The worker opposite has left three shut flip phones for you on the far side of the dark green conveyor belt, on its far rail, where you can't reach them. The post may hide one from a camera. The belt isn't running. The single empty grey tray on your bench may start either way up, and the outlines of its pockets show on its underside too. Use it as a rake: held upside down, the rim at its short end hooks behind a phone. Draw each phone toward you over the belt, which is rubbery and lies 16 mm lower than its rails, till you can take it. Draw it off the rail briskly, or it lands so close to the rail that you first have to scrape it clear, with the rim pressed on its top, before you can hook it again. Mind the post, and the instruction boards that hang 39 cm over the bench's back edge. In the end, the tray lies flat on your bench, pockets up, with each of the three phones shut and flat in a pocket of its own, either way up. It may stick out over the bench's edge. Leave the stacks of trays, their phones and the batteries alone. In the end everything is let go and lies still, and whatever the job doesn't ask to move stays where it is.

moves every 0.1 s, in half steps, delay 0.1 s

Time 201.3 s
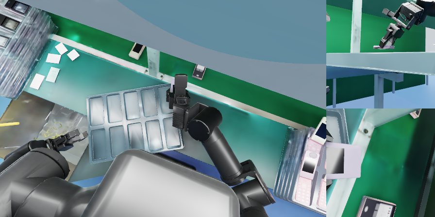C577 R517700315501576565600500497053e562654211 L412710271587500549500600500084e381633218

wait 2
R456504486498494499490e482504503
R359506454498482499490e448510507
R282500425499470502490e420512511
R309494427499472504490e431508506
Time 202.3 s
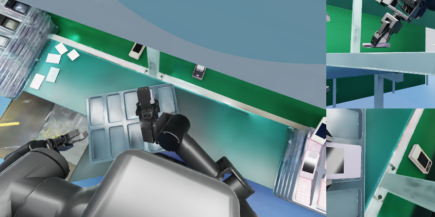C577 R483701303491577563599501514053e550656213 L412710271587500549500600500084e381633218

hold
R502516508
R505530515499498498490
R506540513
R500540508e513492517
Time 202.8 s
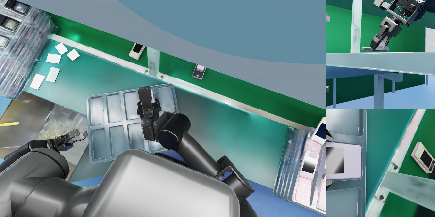C577 R485705304491577563599500514053e551655214 L412710271587500549500600500084e381633218

R499526502500498500516e514494512
R504508501501498498516
R506504498499500498514
R501504498
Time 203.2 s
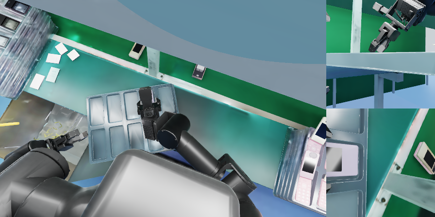C577 R484708305490577563599500515065e552655216 L412710271587500549500600500084e381633218

hold
hold
hold
R500460492500500500517
R502418485500500500517
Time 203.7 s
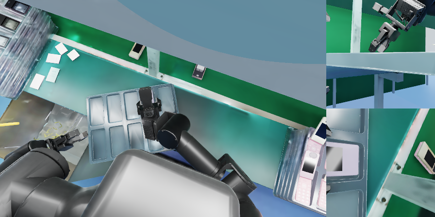C577 R484708305491577563599499515070e552654216 L412710271587500549500600500084e381633218

R499436498502500501512
R501480504e511496507
Re511496507
R503498503
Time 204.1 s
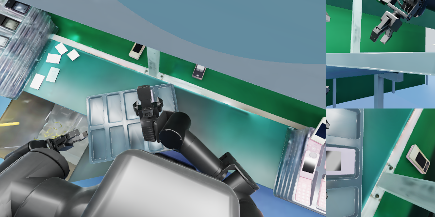C577 R484699303490577563599500515084e553654216 L412710271587500549500600500084e381633218

hold
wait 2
R512504513500504500500e503498503
R547514547500512500500e506492515
R595522587499524498500e510486528
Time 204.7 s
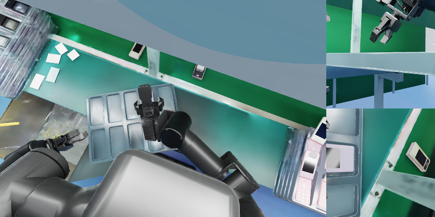C577 R488700307492577563599500512084e555653218 L412710271587500549500600500084e381633218

R641524617501536496500e514478540
R667522628501542498500e514474548
R681516624502544499500e515470550
R680508607502544501500e514468548
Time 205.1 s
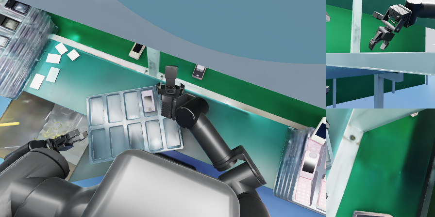C577 R520706331512577562599498484084e557649225 L412710271587500549500600500084e381633218

R660502584503538503500e513470542
R623500557503528503500e510476533
R574498532501518502500e506484521
R527496515501508502500e501492510
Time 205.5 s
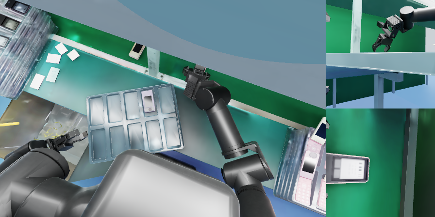C577 R545707342523577560594499465084e559644231 L412710271587500549500600500084e381633218

R502494508
R497498503
R496498501
R496498501
R496498501
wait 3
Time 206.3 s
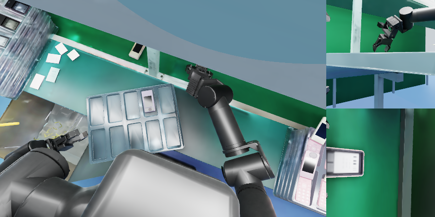C577 R547707343524577560593500463084e559643233 L412710271587500549500600500084e381633218

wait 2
R508518512
R515538523
R518546526
R513542523
R508526514
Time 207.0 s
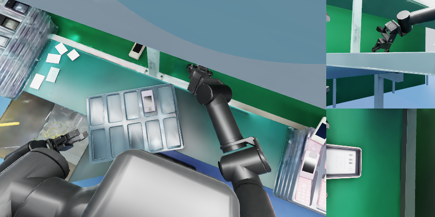C577 R549714348523577560593502462084e556641237 L412710271587500549500600500084e381633218

R510508505500500494460
R502500501499500496460
R500502500499500498460
R502500501499500498460
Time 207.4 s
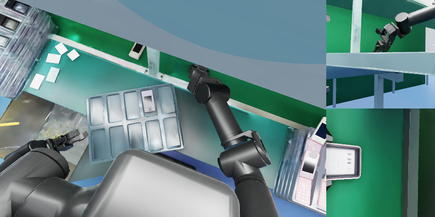C577 R549716349524577559592501462054e556638241 L412710271587500549500600500084e381633218

R502500499500500500460
R502500499499500498460
R502502499499500498460
R500468494
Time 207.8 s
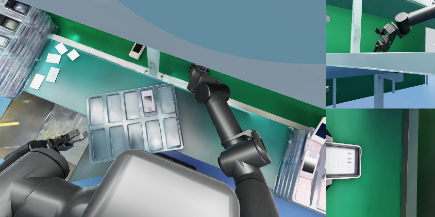C577 R549716349524577559592500462053e556637241 L412710271587500549500600500084e381633218

R497432488
R499450496
R502486499
R501504496
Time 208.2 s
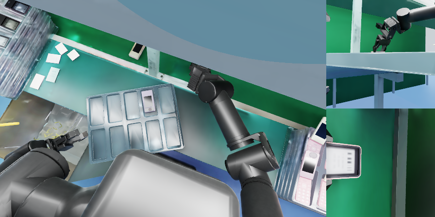C577 R549707348525576560593500462053e561638238 L412710271587500549500600500084e381633218

hold
hold
hold
R494498495500498500490e505502496
R480494487501492502490e512508486
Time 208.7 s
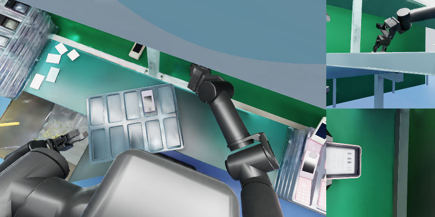C577 R549707348524576560593500462053e562639237 L412710271587500549500600500084e381633218

R461492474501482502490e522514475
R443490456500476500490e529518464
R429486442500472500490e533520457
R420486428501468502490e534520452
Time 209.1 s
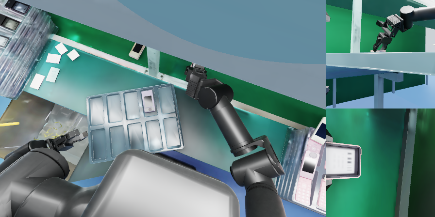C577 R540705341516576563597501475053e566641233 L412710271587500549500600500084e381633218

R422486419501468502490e536518452
R430490419498472501490e531514455
R442492432498478501490e523510466
R464494454501486502490e514506477
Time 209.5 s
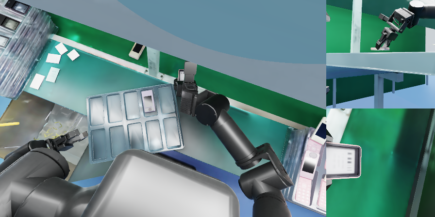C577 R523701325500577564600502497053e572644224 L412710271587500549500600500084e381633218

R487498479e507502489
R498502494
hold
hold
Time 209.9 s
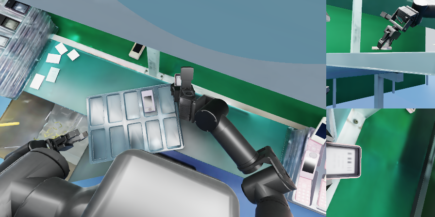C577 R522701322498577564600502500053e574646221 L412710271587500549500600500084e381633218

hold
R462500472499490498490e494508493
R399498419499474496490e484520475
R381496402499470498490e481524470
R429498442500484500490e486514481
R483498486
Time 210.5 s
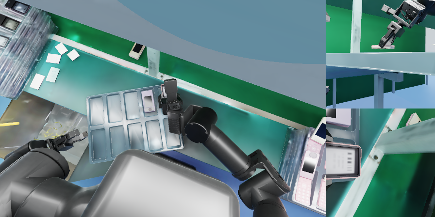C577 R505701308490577563599500515053e572648218 L412710271587500549500600500084e381633218

hold
hold
hold
R498514501
R498530501
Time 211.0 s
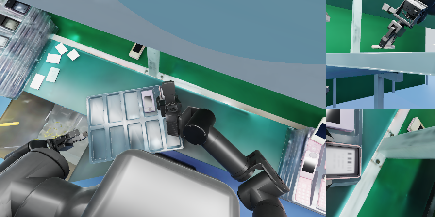C577 R505701308491576564599500515053e571649217 L412710271587500549500600500084e381633218

R497542497
R497542497
R499526498498498501516
R499510498498498501516
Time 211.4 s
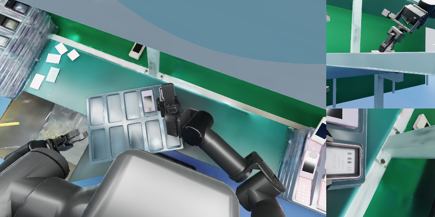C577 R505708309491576564599500515053e570649216 L412710271587500549500600500084e381633218

R501506498498500501514
R501504498500500500505
hold
hold
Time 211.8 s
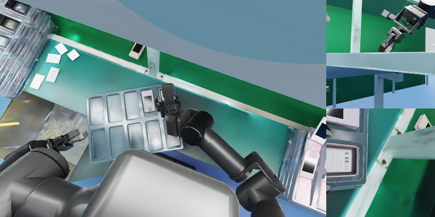C577 R505708308490577564599500515067e570649216 L412710271587500549500600500084e381633218

hold
R502464493500500500517
R501428489500500500517
R502408493502500501512
R505406494
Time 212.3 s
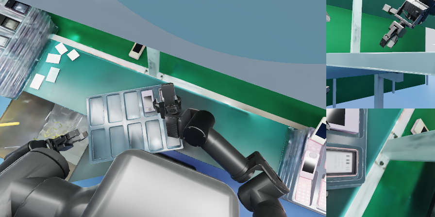C577 R505698306490577563599500516084e572649216 L412710271587500549500600500084e381633218

R504444499
R503480503
hold
Re506494507
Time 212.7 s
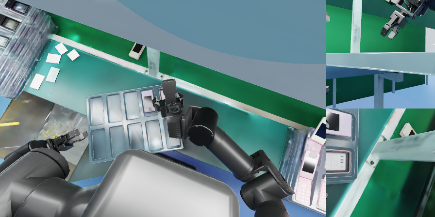C577 R505691306490576564599501515084e574648217 L412710271587500549500600500084e381633218

Re504494507
hold
hold
hold
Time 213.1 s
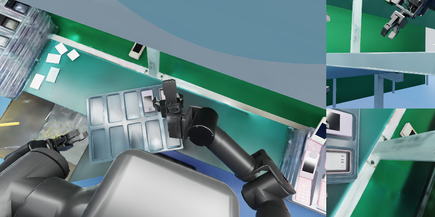C577 R505691305490576564599500516084e574647217 L412710271587500549500600500084e381633218

L498500509498494499500e503500495
L493498527493478496500e508504483
L487492548485462490500e514506469
L479480554480452481500e520508456
L468466555477448473500e526508448
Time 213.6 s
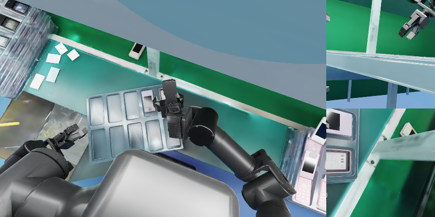C577 R505691305490576564599500515084e574647217 L409709278576501565506599492084e383634214

L461454543478452467500e530506445
L457440530485460465500e530504445
L459434516491470469500e527500450
L466440504495480476500e523498458
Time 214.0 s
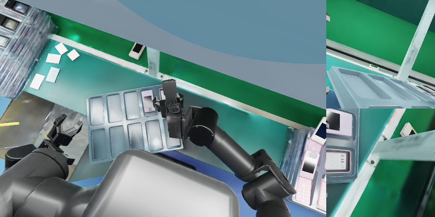C577 R505691305490576564599500515084e574647217 L401697288550497587536592483084e388635204

L477458499500488485500e515498473
L491482498501494496500e507498488
L499496498
hold
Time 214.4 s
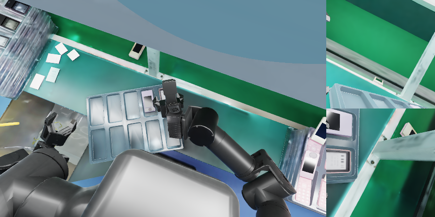C577 R505691305490576564599500515084e574647217 L398692288545494589542590484084e390635199

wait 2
L499500504e501502502
L501498518504496499500e502506508
L501492539507492496500e502512514
L507488558511490495500e505518524
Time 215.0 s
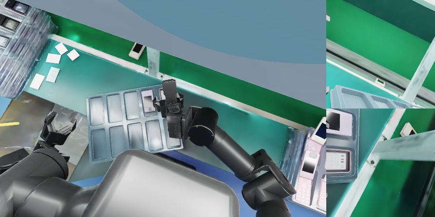C577 R505691305490576564599500515084e574647217 L398691291542492590543589488085e391636201

L508484577513488494500e505522530
L509480593512486492500e507526538
L508476606514482490500e507528544
L507472615513480488500e508528550
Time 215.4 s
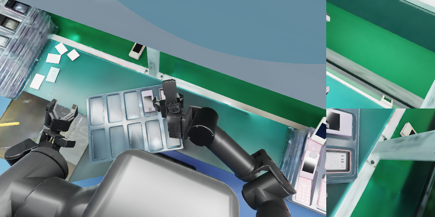C577 R505691305490576564599500515084e574647217 L397688306532484593548588499085e392639206

L509474621510480485500e510530555
L504472626509476481500e512528561
L507476629504476478500e513528565
L510480631499478475500e514524569
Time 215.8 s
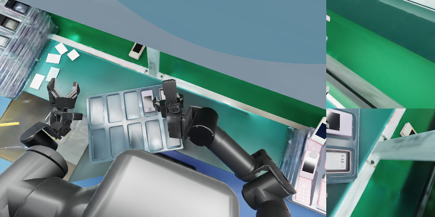C577 R505691305490576564599500515084e574647217 L396684330511476597557581514085e394645217

L513486628496478474500e515522573
L520494625490480472500e516518576
L530504623485484469500e518514576
L541510617480488468500e518510580
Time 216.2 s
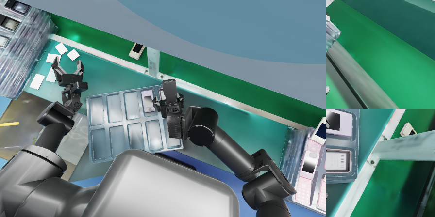C577 R505691305490576564599500515084e574647217 L397685355489484598569570519085e397649230

L553520609476492468500e518504580
L569524599473496466500e517498578
L582528588469502467500e516494576
L596528576466506468500e516490575
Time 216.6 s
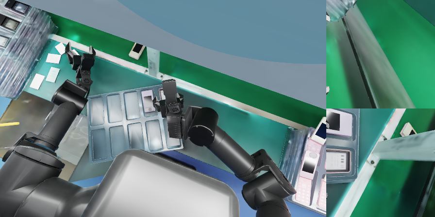C577 R505691305490576564599500515084e574647217 L406693375481510598584554511085e400649245

L604528561464510471500e515486571
L614524546465514473500e514482569
L615522530463516475500e513480565
L615514516465518479500e512478561
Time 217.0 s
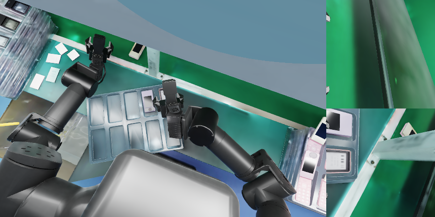C577 R505691305490576564599500515084e574647217 L427703384493541591594534492085e403647259

L611508502467518481500e510476555
L604504492468520482500e508476550
L593500483471520486500e507476544
L581494478474518489500e505476538
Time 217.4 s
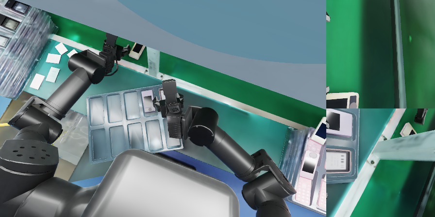C577 R505691305490576564599500515084e574647217 L450708381512564576595515472085e405642269

L570494475476518490500e506478534
L558490477481516491500e504482528
L544490481486512494500e502484522
L531492485489508497500e503488516
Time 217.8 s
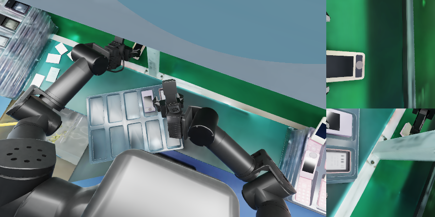C577 R505691305490576564599500515084e574647217 L464708374526575560591501459085e406638275

L517492493494506500500e501492510
L506492500e499496504
L501494504
hold
